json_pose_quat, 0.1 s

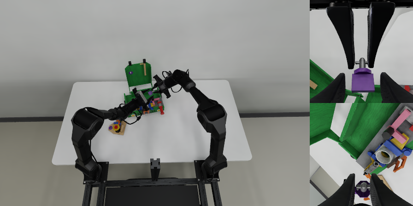R 420 -22 197, 17 59 -79, -65 -54 -53, 17. L 404 10 186, 70 -69 -17, -66 -54 -53, 38. Camera -126 -9 991, 50 -1 -87, -2 -100 1
{"right": {"position": [0.420, -0.022, 0.197], "rotation": [0.319, -0.876, 0.360, 0.036], "gripper": 0.017}, "left": {"position": [0.404, 0.010, 0.186], "rotation": [0.068, 0.598, -0.476, 0.642], "gripper": 0.038}}

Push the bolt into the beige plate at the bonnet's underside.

{"right": {"rotation": [0.319, -0.876, 0.361, 0.036], "gripper": 0.000}, "left": {"position": [0.404, 0.010, 0.187], "rotation": [0.066, 0.598, -0.478, 0.640], "gripper": 0.000}}
